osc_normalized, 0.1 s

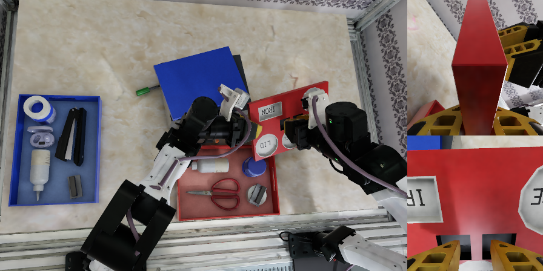R 329 -170 193, 58 14 -80, 25 -97 1, 24. L 318 -72 176, 3 -99 -14, -55 -13 83, 13. Camera 153 202 860, 20 -19 -96, -5 -98 19

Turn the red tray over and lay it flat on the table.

[0.000, 0.000, 0.000, -0.001, -0.004, -0.002, 0.48, 0.000, 0.000, 0.000, 0.000, 0.000, 0.000, 1.00]
